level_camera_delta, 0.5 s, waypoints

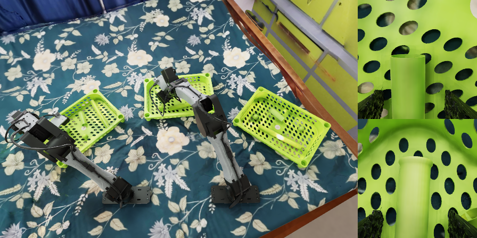R -105 944 664, -40 84 38, 68 0 73, 60. L -593 948 431, 12 96 25, 90 0 -44, 59. Camera 966, -2 88 48, 100 2 0

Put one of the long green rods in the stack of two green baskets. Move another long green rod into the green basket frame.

R497499499501500500499 L497500504501500502499
